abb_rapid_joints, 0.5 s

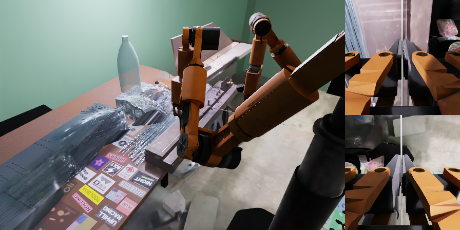R joints 132 -115 -114 -87 -5 137 20, 301 -36 72, -2 -6 -100, 17 -98 5, 2. L joints -122 -90 139 -105 -29 122 25, 447 189 68, 2 -4 -100, -100 -6 -1, 2. Camera 96 718 550, 50 -66 -56, -80 -61 0
T_ROB_R: MoveAbsJ [131.6,-115.2,-113.5,-87.1,-5.4,136.9,20.4], vmax, fine, tool0;
T_ROB_R: g_MoveTo 1.6;
T_ROB_L: MoveAbsJ [-122.0,-89.7,139.1,-105.4,-29.1,121.6,24.9], vmax, fine, tool0;
T_ROB_L: g_MoveTo 1.8;

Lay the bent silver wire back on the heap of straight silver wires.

T_ROB_R: MoveAbsJ [134.8,-114.7,-117.9,-83.9,2.4,135.8,35.9], vmax, fine, tool0;
T_ROB_R: g_MoveTo 0.0;
T_ROB_L: MoveAbsJ [-122.0,-89.7,139.1,-105.4,-29.1,121.5,24.9], vmax, fine, tool0;
T_ROB_L: g_MoveTo 0.0;
